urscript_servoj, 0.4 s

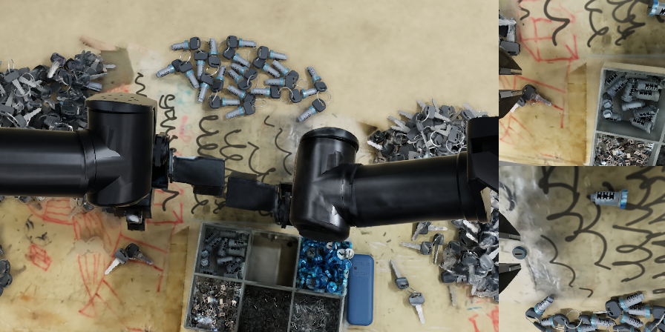R joints -80 -19 114 -101 -79 66 -37, 433 -73 39, 52 -4 -85, 85 -6 52, 24. L joints -93 38 -119 -114 48 67 -45, 328 200 86, -28 9 -96, -96 -4 28, 16. Camera 154 14 1073, 26 1 -96, 5 -100 0
servoj([-1.3975, -0.3301, 1.9890, -1.7678, -1.3707, 1.1461, -0.6511]) # right
rq_move(197) # right
servoj([-1.6273, 0.6673, -2.0820, -1.9828, 0.8433, 1.1657, -0.7782]) # left
rq_move(216) # left

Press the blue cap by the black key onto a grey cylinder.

servoj([-1.5461, -0.3447, 2.0488, -1.6974, -1.2523, 1.0662, -0.1076]) # right
rq_move(192) # right
rq_move(218) # left
